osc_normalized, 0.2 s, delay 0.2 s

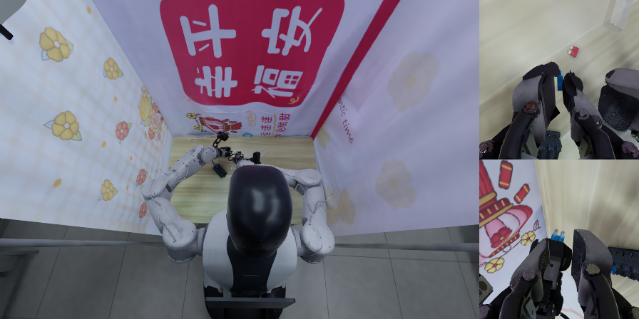R 509 58 123, 69 21 -69, -71 1 -71, 22. L 536 102 111, 39 -57 -72, -50 -79 36, 4. Camera -7 28 1303, 38 1 -92, 1 -100 -1

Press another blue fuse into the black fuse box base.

[-0.236, 0.135, -0.177, -0.077, -0.020, 0.325, 0.63, -0.124, 0.112, -0.044, 0.284, 0.104, -0.144, 1.00]
